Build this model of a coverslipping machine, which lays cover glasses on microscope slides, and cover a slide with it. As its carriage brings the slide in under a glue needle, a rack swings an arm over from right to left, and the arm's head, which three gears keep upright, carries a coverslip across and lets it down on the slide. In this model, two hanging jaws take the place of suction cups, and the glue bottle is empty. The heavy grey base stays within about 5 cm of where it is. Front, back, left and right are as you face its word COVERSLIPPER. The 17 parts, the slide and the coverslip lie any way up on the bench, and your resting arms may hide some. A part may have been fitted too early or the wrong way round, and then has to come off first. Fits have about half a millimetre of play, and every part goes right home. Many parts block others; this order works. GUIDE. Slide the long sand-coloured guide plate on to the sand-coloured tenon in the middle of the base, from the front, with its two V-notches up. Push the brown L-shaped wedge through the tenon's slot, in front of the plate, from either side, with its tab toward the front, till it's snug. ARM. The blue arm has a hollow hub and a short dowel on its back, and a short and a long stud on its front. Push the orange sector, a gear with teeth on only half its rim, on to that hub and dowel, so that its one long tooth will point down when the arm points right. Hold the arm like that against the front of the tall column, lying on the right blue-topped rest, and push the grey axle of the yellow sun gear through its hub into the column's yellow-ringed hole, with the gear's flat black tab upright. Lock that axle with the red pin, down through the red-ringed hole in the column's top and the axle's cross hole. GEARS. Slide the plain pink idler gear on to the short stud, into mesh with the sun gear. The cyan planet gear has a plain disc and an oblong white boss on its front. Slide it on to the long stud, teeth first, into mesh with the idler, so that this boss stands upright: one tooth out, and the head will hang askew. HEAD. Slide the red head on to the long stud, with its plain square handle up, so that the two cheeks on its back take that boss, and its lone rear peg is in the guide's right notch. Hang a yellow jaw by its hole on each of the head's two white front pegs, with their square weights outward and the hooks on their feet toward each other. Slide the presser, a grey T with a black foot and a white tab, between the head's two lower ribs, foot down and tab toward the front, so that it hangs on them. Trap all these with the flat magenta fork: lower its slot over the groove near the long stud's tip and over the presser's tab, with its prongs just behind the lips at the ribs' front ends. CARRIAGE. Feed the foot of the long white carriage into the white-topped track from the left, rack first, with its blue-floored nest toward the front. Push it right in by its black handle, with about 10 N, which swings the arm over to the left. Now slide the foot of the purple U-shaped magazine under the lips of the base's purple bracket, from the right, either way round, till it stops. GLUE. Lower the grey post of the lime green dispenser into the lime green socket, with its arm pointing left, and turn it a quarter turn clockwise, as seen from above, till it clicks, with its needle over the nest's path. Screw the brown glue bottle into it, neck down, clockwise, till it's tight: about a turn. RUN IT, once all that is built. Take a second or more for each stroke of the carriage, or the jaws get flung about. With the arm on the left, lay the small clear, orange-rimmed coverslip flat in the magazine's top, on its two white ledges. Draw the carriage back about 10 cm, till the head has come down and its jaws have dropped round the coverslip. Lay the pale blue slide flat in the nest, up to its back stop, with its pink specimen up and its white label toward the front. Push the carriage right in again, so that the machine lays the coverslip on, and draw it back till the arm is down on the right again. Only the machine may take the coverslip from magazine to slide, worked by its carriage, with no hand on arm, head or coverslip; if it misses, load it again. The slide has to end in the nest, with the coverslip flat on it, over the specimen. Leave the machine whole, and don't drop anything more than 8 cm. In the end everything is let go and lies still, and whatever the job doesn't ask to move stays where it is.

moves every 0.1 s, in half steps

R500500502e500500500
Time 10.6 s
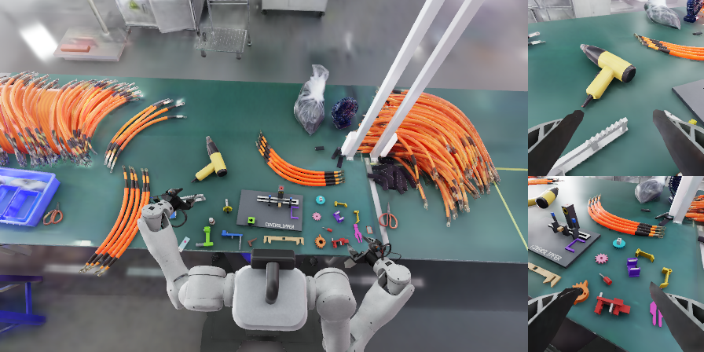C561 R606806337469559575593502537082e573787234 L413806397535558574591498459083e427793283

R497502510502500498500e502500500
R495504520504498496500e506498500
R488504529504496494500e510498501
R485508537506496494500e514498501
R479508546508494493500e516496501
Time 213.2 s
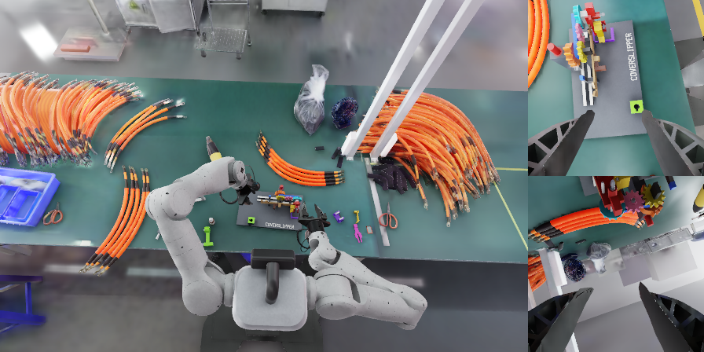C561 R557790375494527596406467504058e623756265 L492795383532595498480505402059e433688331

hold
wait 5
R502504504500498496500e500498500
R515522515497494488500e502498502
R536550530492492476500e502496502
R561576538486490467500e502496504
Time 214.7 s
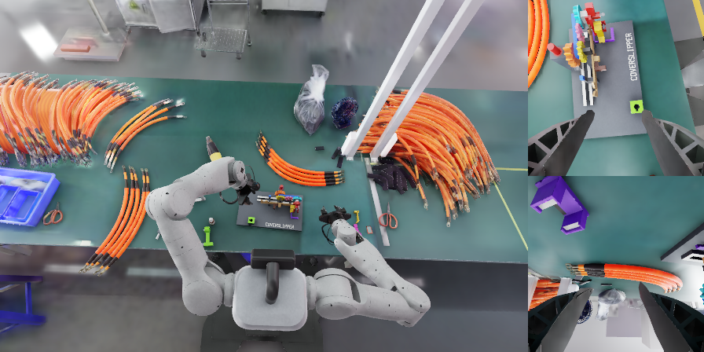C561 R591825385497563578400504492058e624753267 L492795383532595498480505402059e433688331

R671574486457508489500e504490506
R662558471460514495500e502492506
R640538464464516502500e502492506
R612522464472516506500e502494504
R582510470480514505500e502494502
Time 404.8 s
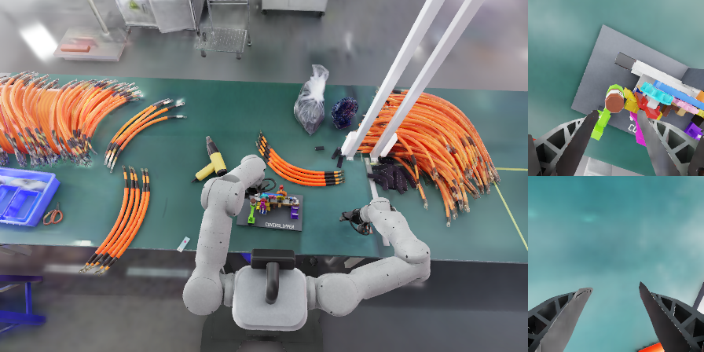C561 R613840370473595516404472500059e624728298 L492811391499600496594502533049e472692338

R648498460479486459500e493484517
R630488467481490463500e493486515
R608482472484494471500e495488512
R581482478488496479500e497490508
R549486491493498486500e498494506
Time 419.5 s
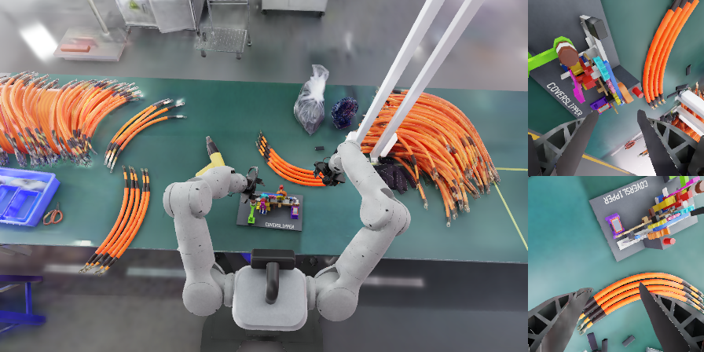C561 R570784399480598508416479550058e591688321 L502794395558577526526452584049e446682330

L470414532502416444500e400478447
L457428521499424452500e410488448
L455446509495436462500e425494453
L460466499494452472500e443500462
L476480496497472484500e464500476
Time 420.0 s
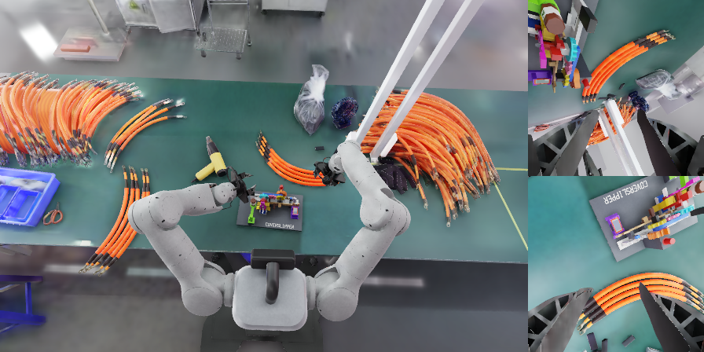C561 R570784399480598508416479550058e591688321 L493780399556557560459457580049e427680320

L490492497500490494500e485500489
L498496500
hold
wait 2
L498500506500498498500e500502502
L498500522500490498500e501508510
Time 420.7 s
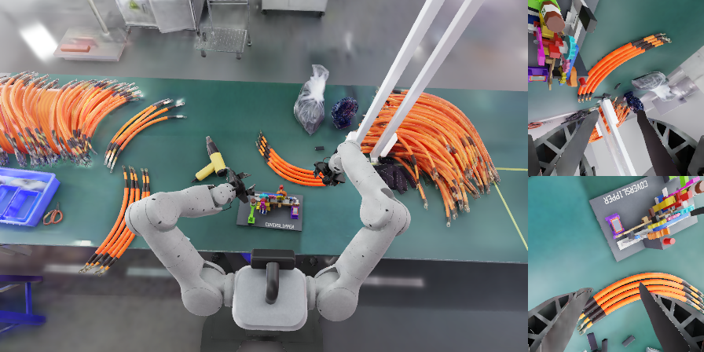C561 R570784399480598508416479550058e591688321 L492779400555556562455458578049e426681319

L495506544498478498500e503516520
L492510561496468496500e504524530
L489518567494462494500e507534538
L489528567489456493500e509542543
L486542559483452493500e509548547
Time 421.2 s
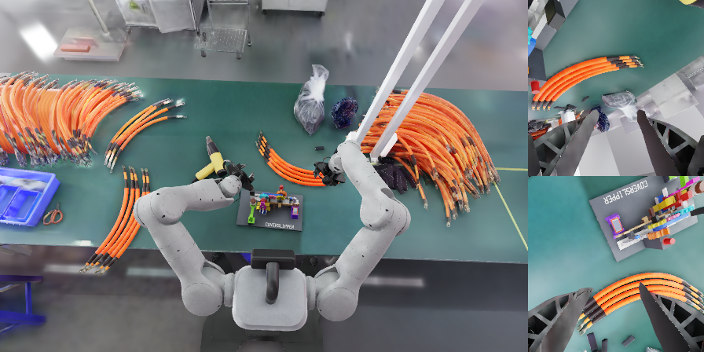C561 R570784399480598508416479550058e591688321 L487783416533558574428464560049e427688327

L487554543477450492500e509554547
L488566525471450490500e509560545
L494574502463452491500e509564543
L501580482459456491500e511566539
L512580465457460491500e510566535
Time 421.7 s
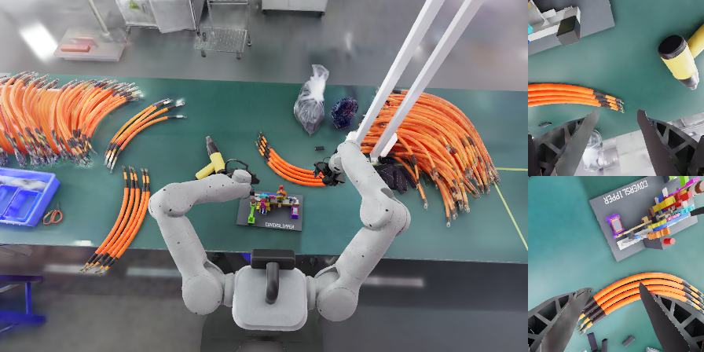C561 R570784399480598508416479550058e591688321 L483799419505579562406484529049e429702337

L517576451453466491500e510566529
L524566442455474489500e508560524
L526554444459480489500e505554518
L526544448465486490500e505546514
L521530460476490494500e505534510
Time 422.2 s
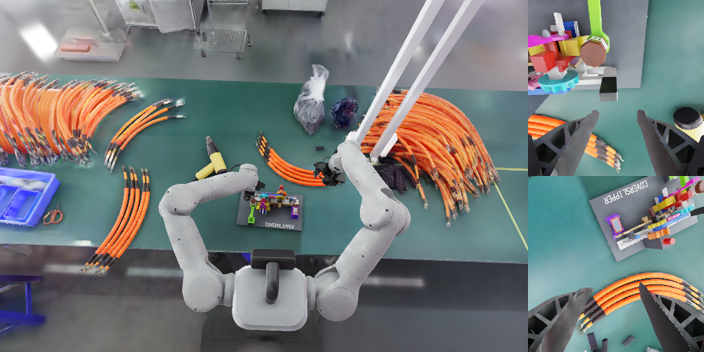C561 R570784399480598508416479550058e591688321 L488813405502595531401498512049e430715342

L514518475486494495500e504520506
L509508489494498498500e502508502
L504504496
L504502498
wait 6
L500518504498500500495
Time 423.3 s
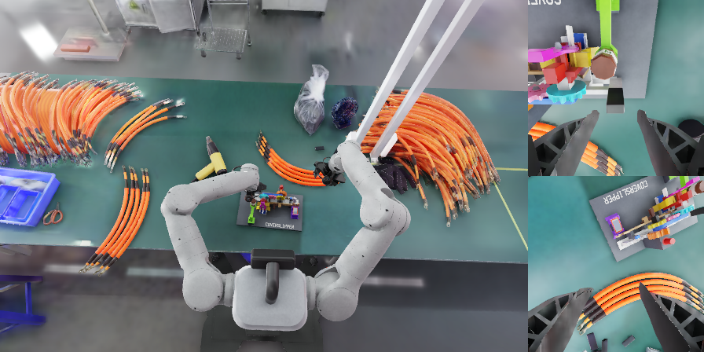C561 R570784399480598508416479550058e591688321 L490815403503596526401500510048e431718343

L501532508498500500495
L501534508
L500528506498500500491
L500522504500500500492
L500520504
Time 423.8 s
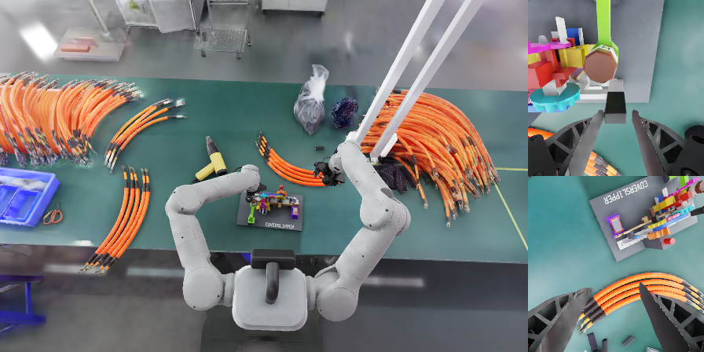C561 R570784399480598508416479550058e591688321 L490822405503597526401500510037e434721344

L500516502
L500514502
L500512504
L500510504
L500510502
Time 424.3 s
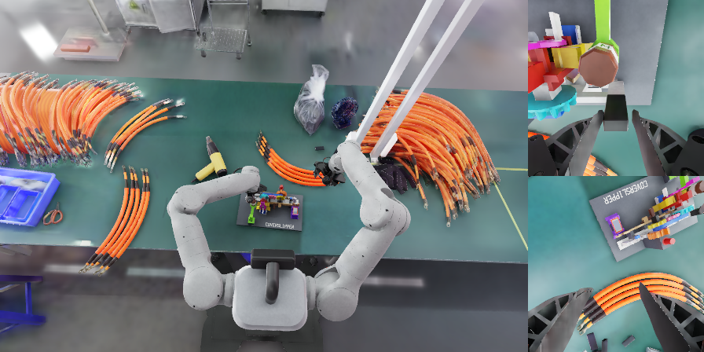C561 R570784399480598508416479550058e591688321 L490824406503597526401500510037e435723345

L500510502
L498506502
hold
L500500502500500500463
L500500502500500500463
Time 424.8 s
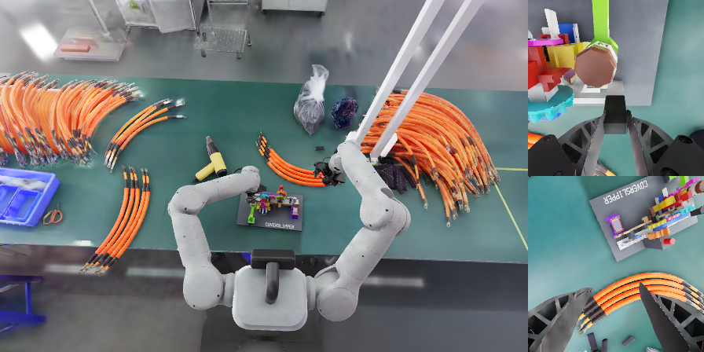C561 R570784399480598508416479550058e591688321 L490825406502597526400500510024e435724345

L500502500500500498477
L500502500500500500477
L502502498500500500477
L500502498
L500500500
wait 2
L492502501500500500514
L484502501
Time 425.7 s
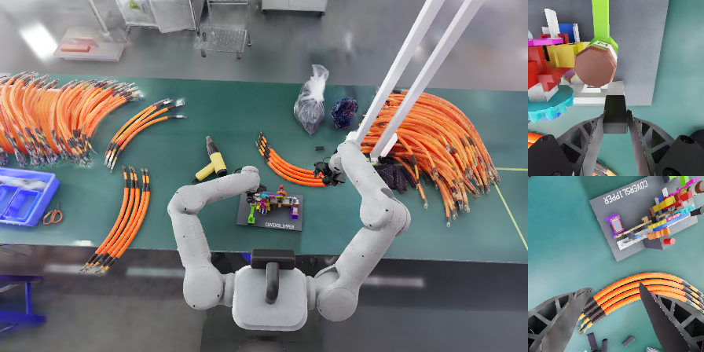C561 R570784399480598508416479550058e591688321 L490825406503597526401500510025e435724345

L478500504500500500496
L482498503500500500488
L480498505502500502494
L472498506
L470498506
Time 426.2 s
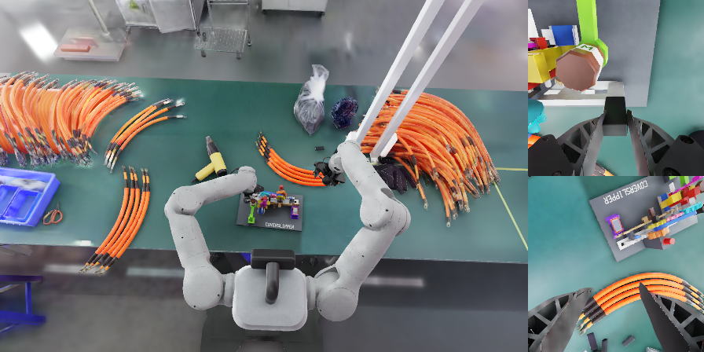C561 R570784399480598508416479550058e591688321 L487826406504597526401501511025e432724344

L470498506
L472498506
L474498506
L472498506
L474498506
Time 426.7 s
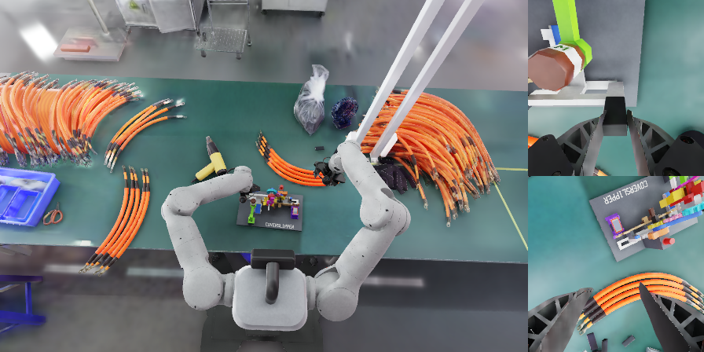C561 R570784399480598508416479550058e591688321 L482826407504597526401501511025e429723343

L474498506
L474498504
L474498504
L476498504
L478498504
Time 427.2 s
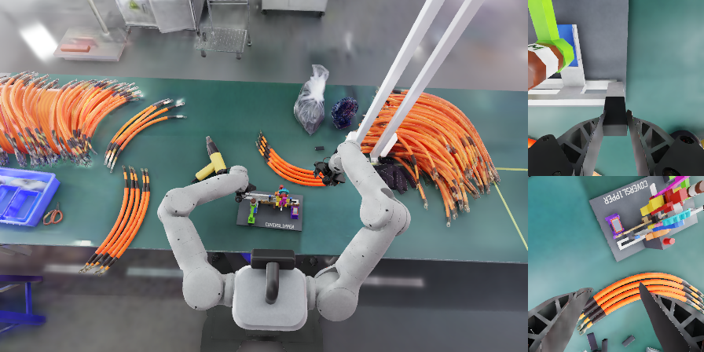C561 R570784399480598508416479550058e591688321 L477826407503596526401500511025e427723342

L478498504
L478498504
L482498503
L482498503
L480498503
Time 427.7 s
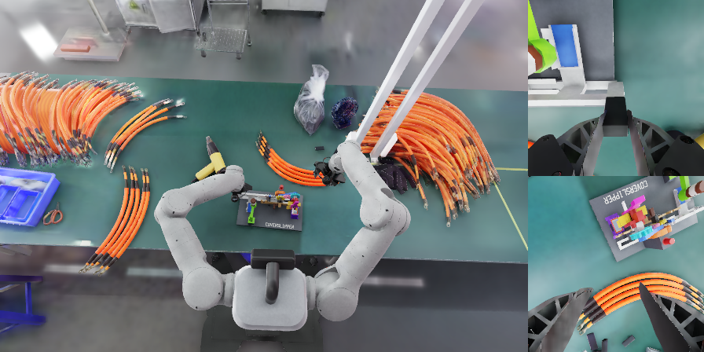C561 R570784399480598508416479550058e591688321 L472826408503596526401500511025e424723340

L480498503
L480496503
L488496503
L490496503
L492498503
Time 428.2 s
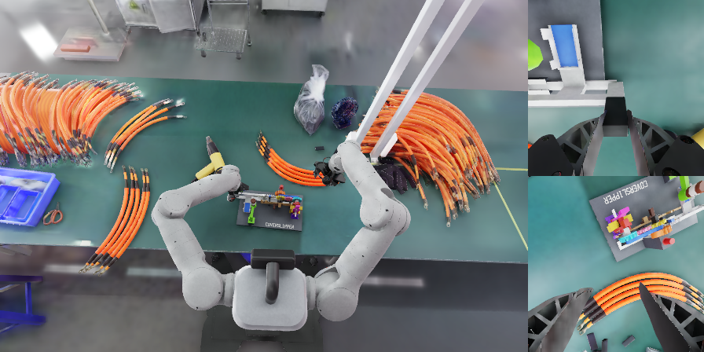C561 R570784399480598508416479550058e591688321 L469826408503597526401500511025e422722339

L488498503
L486498503
L484498503
L484498503
L486498503
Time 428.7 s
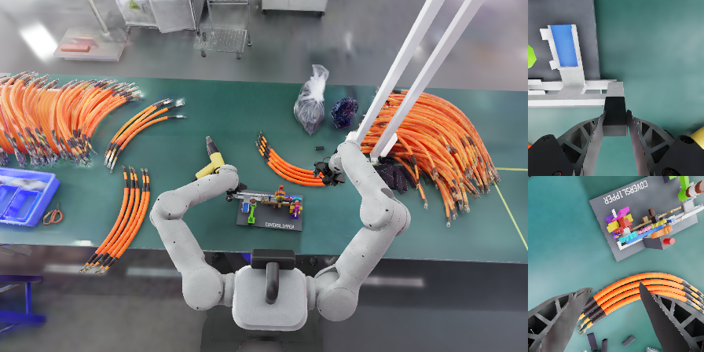C561 R570784399480598508416479550058e591688321 L466826408503597526401500511025e421722338

L492496503
L494496502
L496498502
L496498502
L496498502
L496498502
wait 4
L494500500
L486500501
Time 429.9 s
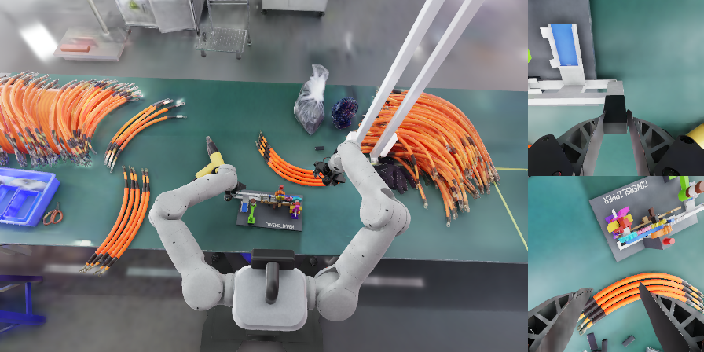C561 R570784399480598508416479550058e591688321 L465826409503596526401500511025e420722338

L484500501
L484500501
L492500501500500500520
L498500500500500500520
L502500500500500500511
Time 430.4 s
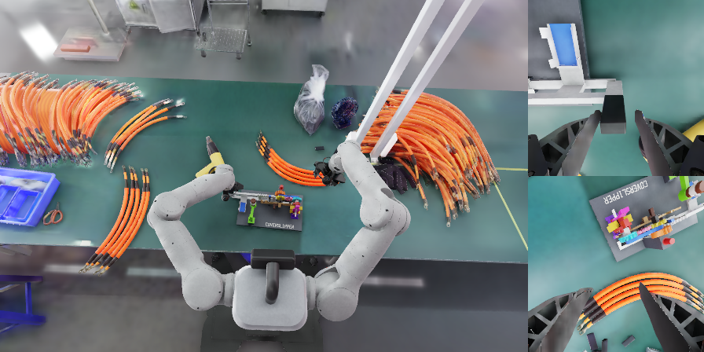C561 R570784399480598508416479550058e591688321 L462826409503596526401500510044e419722337

hold
hold
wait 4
L500486496
L499470492
L497460492
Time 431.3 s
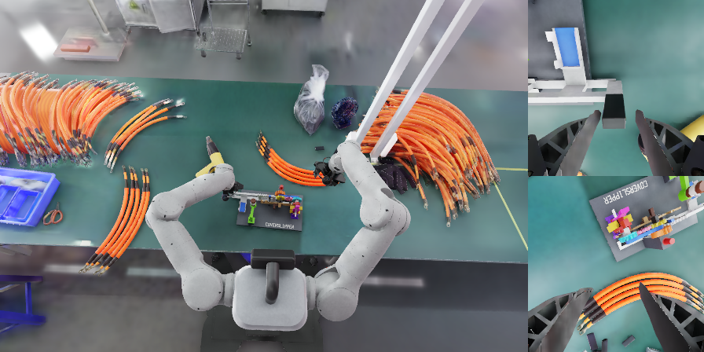C561 R570784399480598508416479550058e591688321 L462822408502597526401499510044e418720336

L499458492
L500462494500500498505
L500464498500500498505
L498466498500500500508
L500466498500500500506
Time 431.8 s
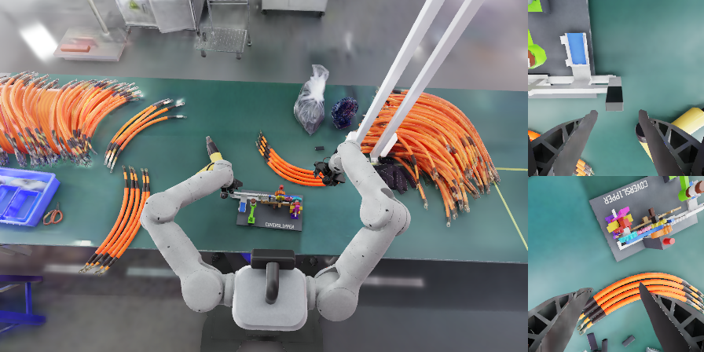C561 R570784399480598508416479550058e591688321 L462813406503597525401500510053e416716334

L500466498500500500507
L500466498502500500505
L500478500
L500492500
hold
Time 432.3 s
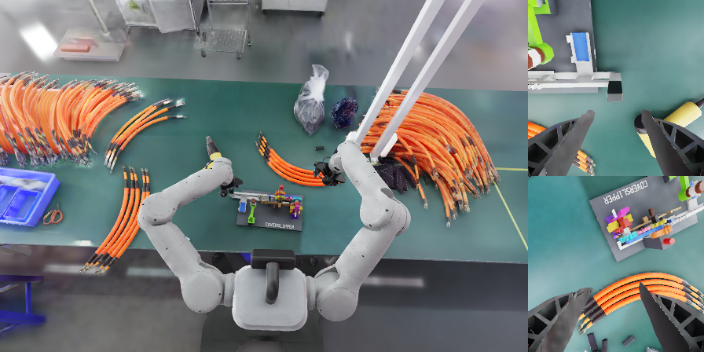C561 R570784399480598508416479550058e591688321 L462808406502596526401500510058e415713332

hold
L494500498e498498498
L480504499500502502500e496494494
L460512499503504508500e491490491
L439516494505504512500e487484485
L423520489505506512500e485478479
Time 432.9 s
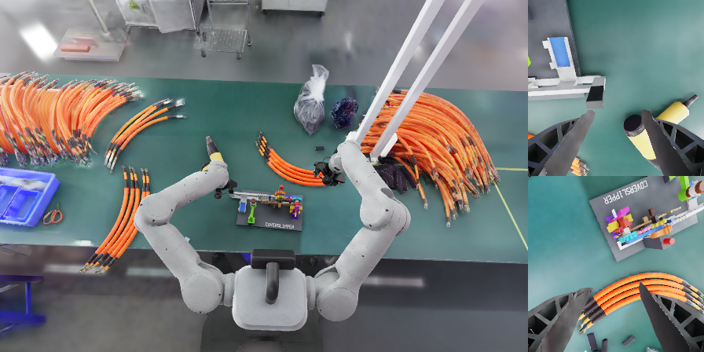C561 R570784399480598508416479550058e591688321 L455810405499596528401495513058e413712331

L409522484505508514500e480476473
L398524473503508516500e478474469
L391528459499510514500e478474465
L388530446497512512500e475474462
L391532431495512512500e475474460
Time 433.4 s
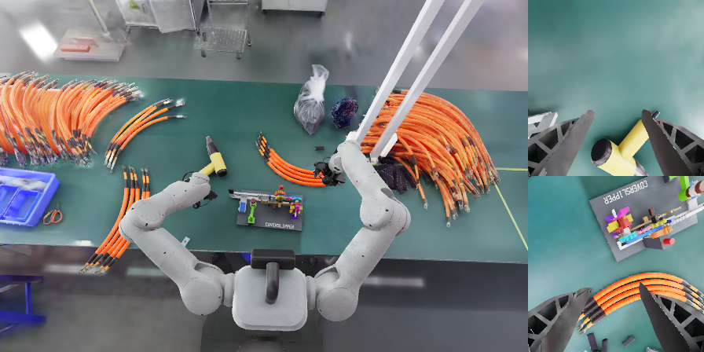C561 R570784399480598508416479550058e591688321 L426819395489595529405482524058e407705322

L398534415491512509500e475478458
L409536402486512505500e475480456
L418538389484512501500e475484456
L436538382482512497500e477486455
L450536379480512495500e479490457
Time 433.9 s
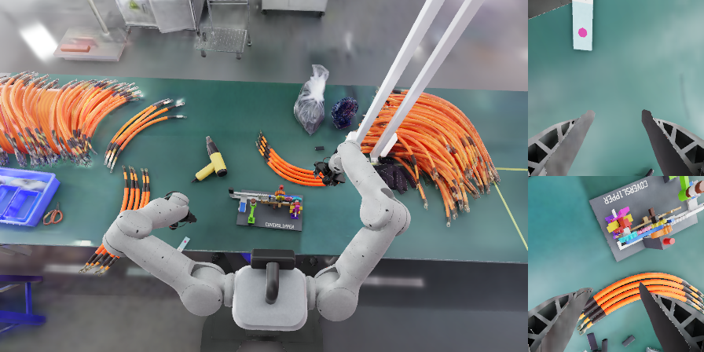C561 R570784399480598508416479550058e591688321 L405829367490598517409484539058e402701311

L466532380479510491500e481494459
L478528385481508489500e483496463
L489524399483506491500e486496469
L496518414485506491500e488500475
L502514438489504493500e493500480
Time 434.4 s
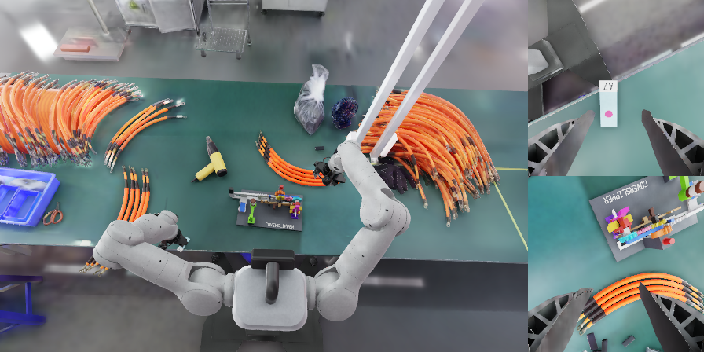C561 R570784399480598508416479550058e591688321 L401835341498600501412498547058e398700303

L501508464496502494500e495500488
L503502486e498500494
L502500496
hold
hold
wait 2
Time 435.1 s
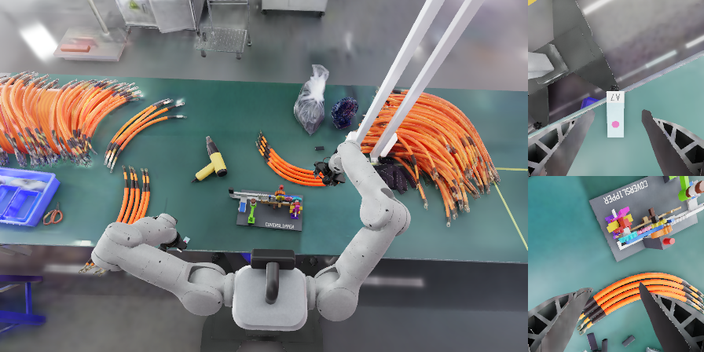C561 R570784399480598508416479550058e591688321 L401836338500600500412500548058e397700302

L500524500500500500488
L500546500500500500488
L500550494498500500485
L501542492498500500491
L500530494498500500495
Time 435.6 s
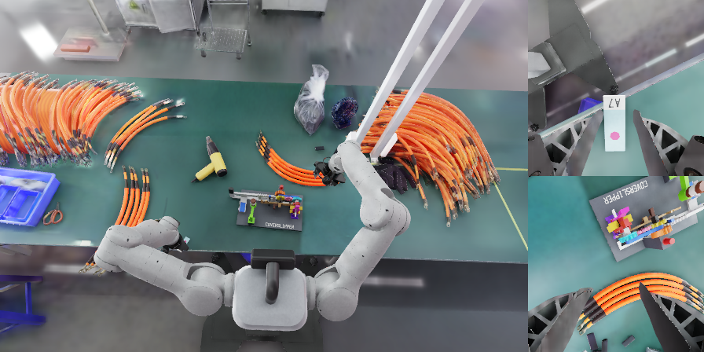C561 R570784399480598508416479550058e591688321 L402845339500600501412500548039e394708303

L500522494
L498516496
L498512496
L498506496
L498502498
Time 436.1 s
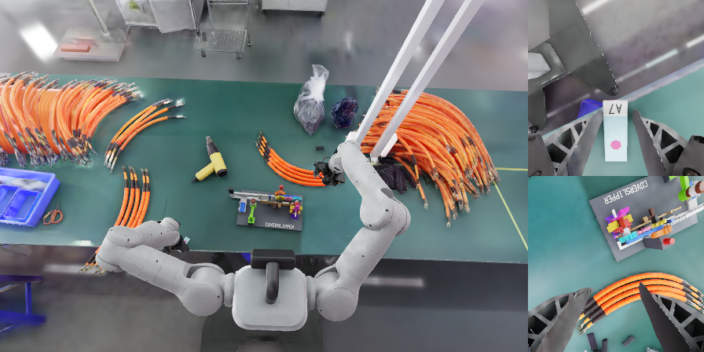C561 R570784399480598508416479550058e591688321 L402848338500600500412500548038e394711303

L498502498500498500462
L498502498500498500462
L500502496500500500476
L500502496500500500476
L500502496498500500476
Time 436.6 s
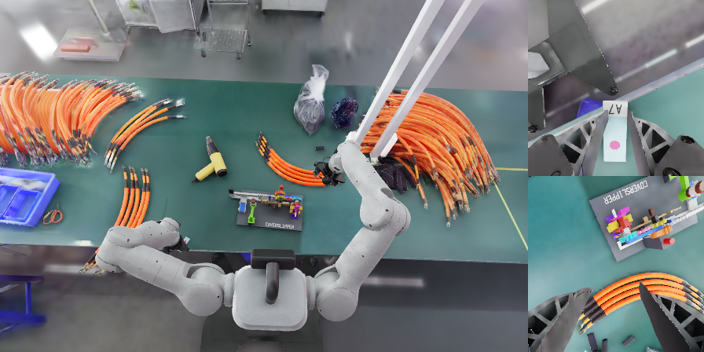C561 R570784399480598508416479550058e591688321 L401848339500600501412500548025e394711303

L500498496
L500494496
L500472498
L500454502
L498444506
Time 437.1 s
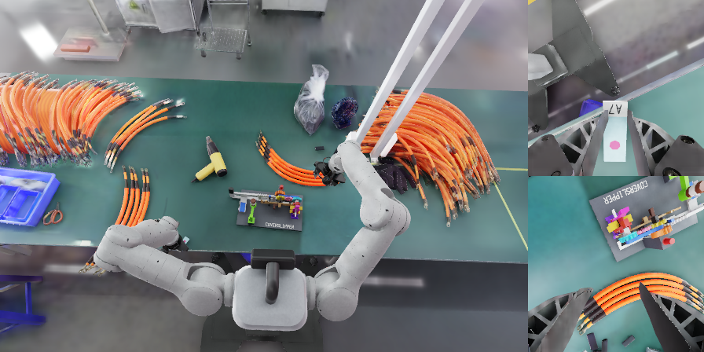C561 R570784399480598508416479550058e591688321 L402842337501600499412501548025e395706303

L498444506
L496466506
L496486506
hold
hold
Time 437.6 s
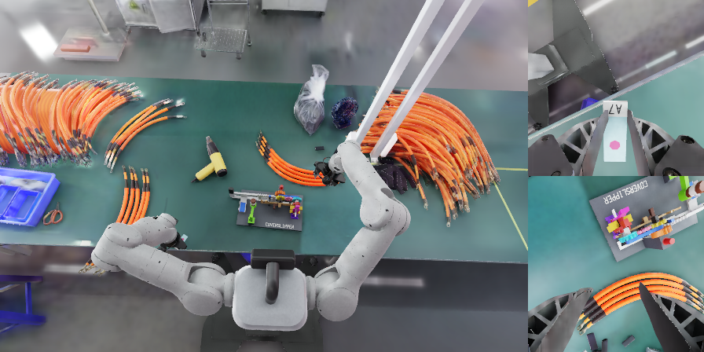C561 R570784399480598508416479550058e591688321 L401836338500600500412500548025e397700302

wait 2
L500498506502498502490e502500502
L498496526504496504490e505498510
L496490556509494507490e512498521
L494484581513492511490e516496533
L503480596515490513490e523498543
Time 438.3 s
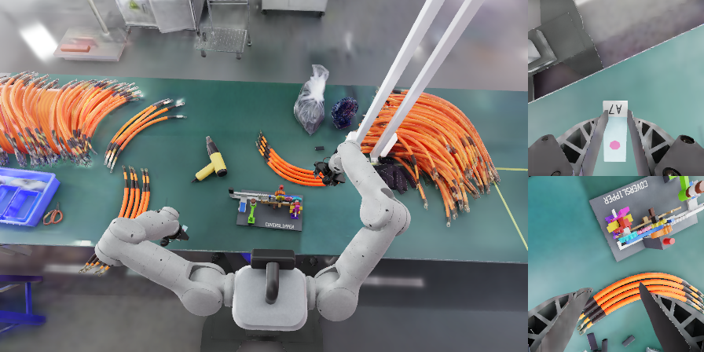C561 R570784399480598508416479550058e591688321 L401833351494600508409491542025e400700307

L515480607515488513490e528502552
L538482612515488511490e532508560
L560488610513486509490e537516566
L585496600510486505490e541524567
L610504587506486500490e543530567
